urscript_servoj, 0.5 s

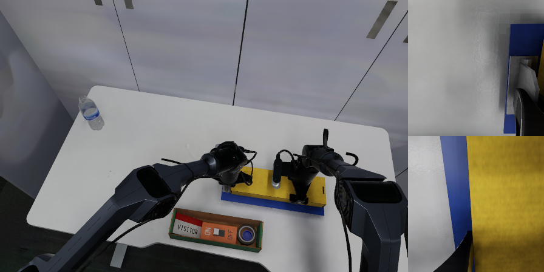R joints 9 140 -88 0 39 -81, 421 -234 56, 0 0 -100, 100 2 0, 91. L joints -42 156 -122 7 57 -47, 395 -17 53, 7 2 -100, 4 -100 -2, 3. Camera 17 -16 958, 51 10 -85, 19 -98 0
servoj([0.1571, 2.4511, -1.5357, 0.0002, 0.6890, -1.4187]) # right
rq_move(23) # right
servoj([-0.7244, 2.7229, -2.1226, 0.1277, 0.9958, -0.8181]) # left
rq_move(248) # left

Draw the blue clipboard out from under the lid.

servoj([0.3194, 2.2659, -1.3709, -0.0118, 0.7107, -1.2460]) # right
rq_move(55) # right
servoj([-0.6756, 2.3596, -1.5638, 0.1433, 0.7671, -0.8124]) # left
rq_move(255) # left
